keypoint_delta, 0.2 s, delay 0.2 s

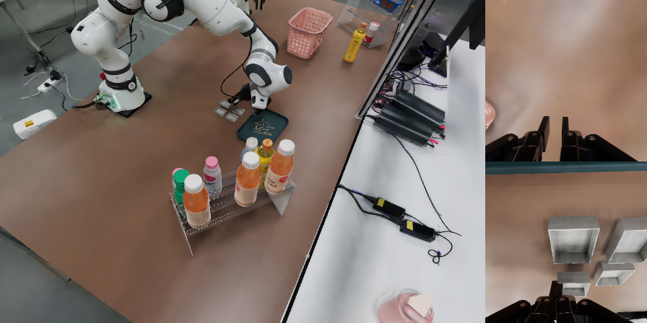R -2 850 982, -61 70 38, -53 0 -85, 1. L 117 592 1380, 0 100 -8, -99 -1 -13, 18. Camera 884, 5 81 59, 100 -6 0

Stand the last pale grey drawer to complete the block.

R502509499505501504500501496 L500500500504500501496500499
